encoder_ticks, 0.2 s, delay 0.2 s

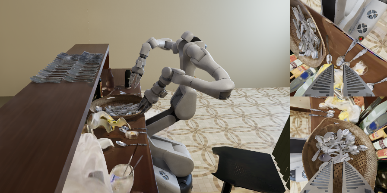R joints -89 -86 14 -154 47 -63 36, 390 -153 192, 37 36 -86, 93 -21 31, 27. L joints 131 52 -38 -151 40 -26 -67, 359 231 143, 53 -24 -82, -39 79 -48, 27. Camera 488 1785 814, -10 -93 -34, -99 10 0
1039,1074,2209,299,2580,1327,2463,27,3534,2635,1616,334,2502,1756,1281,27

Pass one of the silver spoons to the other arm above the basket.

1701,1327,1493,500,2126,1521,2942,28,3383,3014,1754,456,2362,1744,1286,28
